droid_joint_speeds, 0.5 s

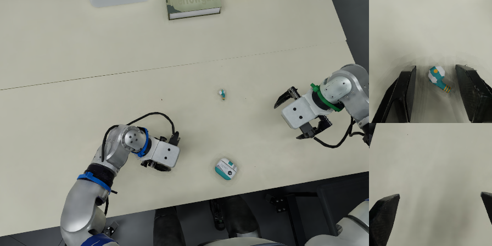R joints -80 -80 80 22 29 -19 84, 273 -227 115, -12 32 -94, 94 34 0, 81. L joints -62 46 -68 25 -19 -15 -75, 249 72 11, -33 -50 -80, -83 55 0, 38. Camera 157 56 747, 25 -6 -97, -20 -98 0

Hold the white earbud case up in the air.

[0.00, 0.00, 0.00, 0.00, 0.00, 0.00, 0.00, 0.00, -0.05, 0.13, 0.04, -0.38, -0.13, 0.32, 0.05, 0.03]
